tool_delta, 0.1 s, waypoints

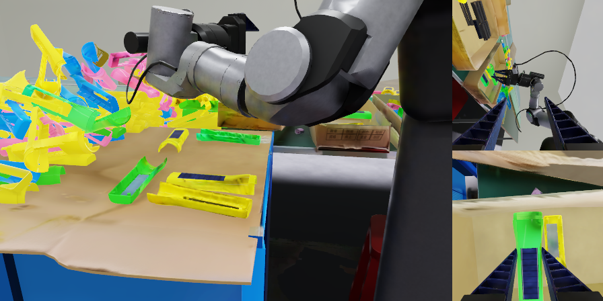R 352 230 1078, -35 94 7, 17 -2 99, 41. L 63 26 820, 52 0 85, -1 -100 0, 64. Camera 261, 0 32 95, 100 0 0

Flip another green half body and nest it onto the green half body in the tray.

R480490546503498498485 L500500500500500500501
